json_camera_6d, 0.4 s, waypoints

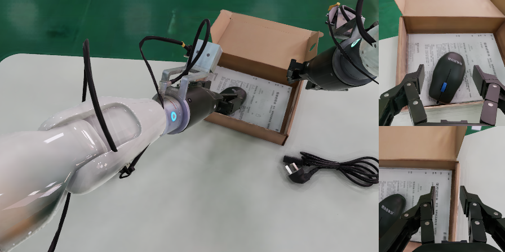R 247 -99 683, 2 -2 100, 94 33 -1, 35. L 75 -80 686, 45 -25 86, 87 34 -36, 68. Camera 647, -2 -49 -87
{"right": {"position": [0.247, -0.099, 0.683], "rotation": [0.327, -0.945, -0.027, 0.945, 0.327, -0.007], "gripper": 0.035}, "left": {"position": [0.075, -0.080, 0.686], "rotation": [0.198, -0.907, -0.372, 0.869, 0.338, -0.360], "gripper": 0.068}}

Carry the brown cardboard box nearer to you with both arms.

{"right": {"position": [0.249, -0.089, 0.688], "rotation": [0.331, -0.944, -0.012, 0.944, 0.331, -0.005], "gripper": 0.034}, "left": {"position": [0.013, -0.111, 0.695], "rotation": [0.113, -0.941, -0.318, 0.912, 0.226, -0.342], "gripper": 0.034}}
